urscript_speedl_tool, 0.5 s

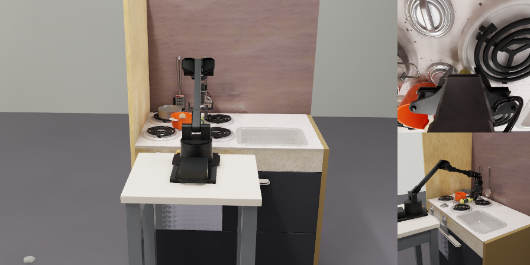R 7 597 1842, -1 97 -25, 100 0 -7, 30. Camera 623, 0 34 94, 100 0 0

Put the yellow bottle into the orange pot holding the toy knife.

speedl(in_tool([0.000, 0.001, 0.000, -0.01, 0.00, -0.01]), a=5)
rq_move(157)
